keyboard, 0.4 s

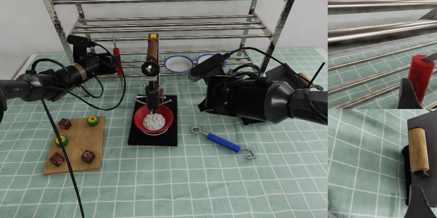R 167 373 410, 33 63 70, 83 -55 11, 31. L -171 365 579, 47 19 86, 88 -6 -46, 34. Camera 528, 0 72 69, 100 1 0

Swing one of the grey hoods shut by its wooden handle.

R> a3 f4 w5 q1 l3 L> a5 r2 s9
